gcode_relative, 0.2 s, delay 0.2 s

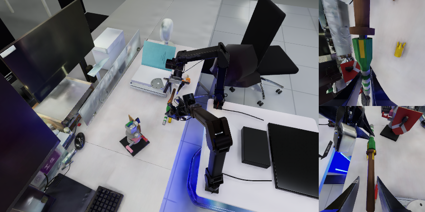R 313 -177 144, 1 73 -68, 100 1 3, 39. L 317 -11 120, 78 -6 -62, -62 -4 -78, 18. Camera 201 627 1023, 16 -60 -79, -97 -26 0

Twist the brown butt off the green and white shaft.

T1 G91 G1 X0.7 Y-2.2 Z-0.3 A-0.2 B-0.2 C-0.5 S40.3
T2 G91 G1 X0.0 Y0.0 Z0.0 A0.0 B0.0 C0.0 S0.0
